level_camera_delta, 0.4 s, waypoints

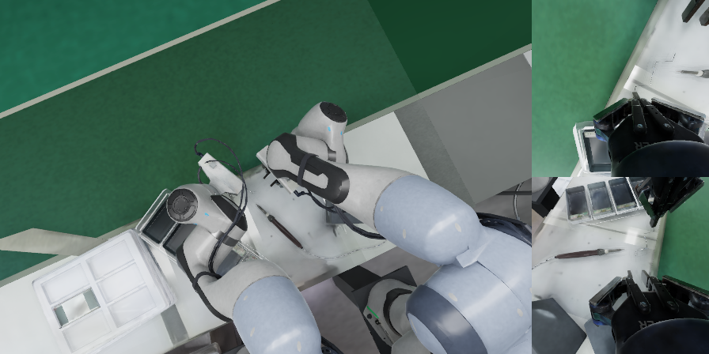R 13 980 107, -40 85 -35, -67 -1 75, 28. L -145 998 52, 8 99 10, 79 0 -61, 0. Camera 1032, 0 99 12, 100 0 0

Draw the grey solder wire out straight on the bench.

R490504500498503501500 L506495501504500498499
